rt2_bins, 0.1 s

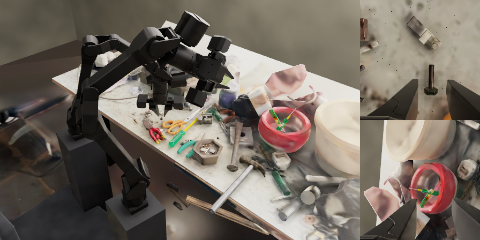R 267 -314 402, 78 -28 -56, -62 -17 -77, 24. L 322 108 28, 12 16 -98, 77 -64 0, 20. Camera -316 -891 872, 48 65 -59, 81 -59 0

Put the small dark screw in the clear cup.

0 128 128 128 128 128 128 181 128 128 125 128 128 128 193
